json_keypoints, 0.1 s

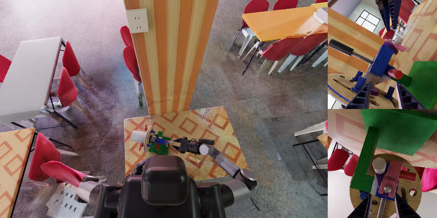R 355 -83 167, 33 74 -59, -94 21 -26, 31. L 227 99 162, 71 -70 6, -33 -41 -85, 35. Camera 37 -32 1314, 48 2 -88, 0 -100 -2
{"right": {"points": [316.0, -171.6, 237.9, 379.4, -88.3, 173.8, 331.0, -77.6, 160.4]}, "left": {"points": [141.7, 182.9, 155.0, 218.2, 87.8, 138.6, 236.3, 110.2, 185.8]}}

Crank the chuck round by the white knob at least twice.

{"right": {"points": [318.4, -172.6, 234.1, 381.9, -90.2, 169.0, 333.2, -79.6, 155.5]}, "left": {"points": [141.9, 183.0, 155.1, 218.2, 87.7, 138.3, 236.5, 110.5, 186.2]}}
